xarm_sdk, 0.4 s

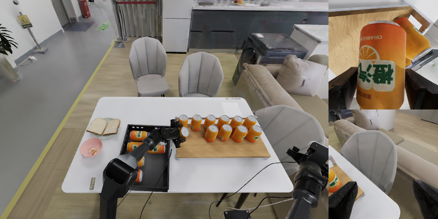R 247 -544 291, 61 -67 -44, -73 -69 4, 83. L 451 -28 166, 52 -58 -63, 84 20 51, 65. Camera -82 75 895, 70 0 -71, 1 -100 1
right.set_servo_cartesian([246.9, -543.5, 290.7, 174.7, -64.0, -41.8])
right.set_gripper_position(844)
left.set_servo_cartesian([451.2, -27.7, 165.9, 141.1, 36.1, 77.8])
left.set_gripper_position(668)

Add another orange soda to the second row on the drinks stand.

right.set_servo_cartesian([246.7, -543.8, 290.7, 175.0, -64.1, -42.1])
right.set_gripper_position(845)
left.set_servo_cartesian([474.8, -90.9, 200.3, 149.2, 55.8, 91.2])
left.set_gripper_position(246)
